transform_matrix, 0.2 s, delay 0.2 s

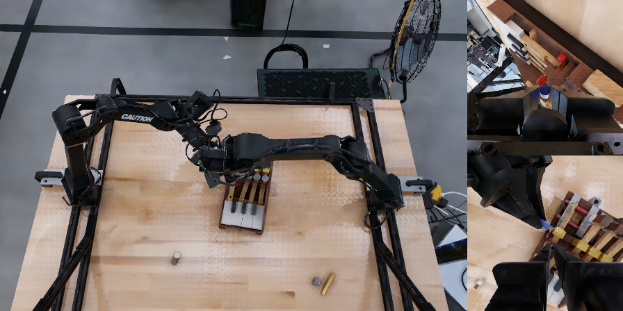R 50 2 118, 25 9 -96, 37 -93 1, 5. L 85 41 98, -54 -70 -46, 73 -12 -68, 11. Camera -321 20 1040, 42 -1 -91, 1 -100 2
right matrix: 0.893 0.373 0.253 0.050 0.363 -0.928 0.089 0.002 0.267 0.013 -0.963 0.118; gripper: 0.005
left matrix: -0.420 0.727 -0.543 0.085 0.705 -0.115 -0.699 0.041 -0.571 -0.677 -0.464 0.098; gripper: 0.011

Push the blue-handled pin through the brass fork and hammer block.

right matrix: 0.892 0.375 0.253 0.050 0.365 -0.927 0.087 0.002 0.268 0.014 -0.963 0.118; gripper: 0.000
left matrix: -0.419 0.727 -0.544 0.084 0.704 -0.118 -0.700 0.035 -0.574 -0.676 -0.462 0.098; gripper: 0.000
